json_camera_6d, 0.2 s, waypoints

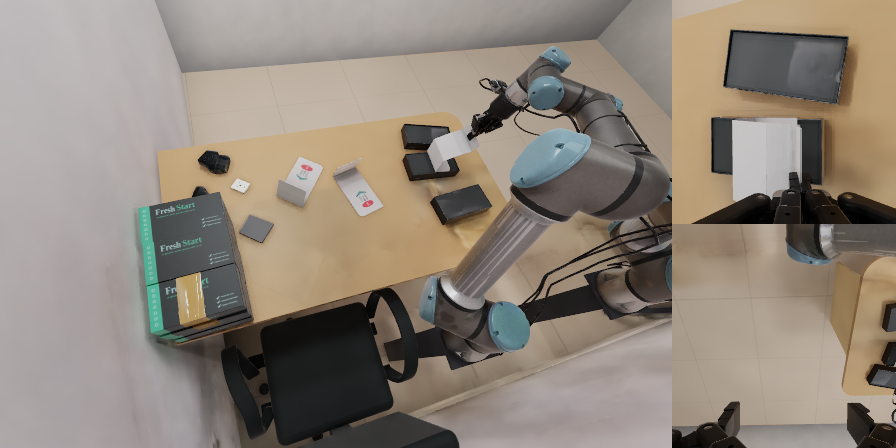R 1041 -252 682, -23 -5 97, -96 17 -22, 88. L 477 -308 1079, -39 45 80, 90 -1 44, 3. Camera 949, 12 -43 -89
{"right": {"position": [1.041, -0.252, 0.682], "rotation": [0.152, 0.984, 0.090, -0.962, 0.169, -0.216], "gripper": 0.088}, "left": {"position": [0.477, -0.308, 1.079], "rotation": [-0.207, -0.891, 0.404, 0.896, -0.007, 0.444], "gripper": 0.003}}

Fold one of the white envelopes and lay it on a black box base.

{"right": {"position": [1.041, -0.252, 0.682], "rotation": [0.152, 0.984, 0.090, -0.962, 0.169, -0.216], "gripper": 0.088}, "left": {"position": [0.466, -0.300, 1.091], "rotation": [-0.207, -0.891, 0.404, 0.912, -0.027, 0.409], "gripper": 0.000}}
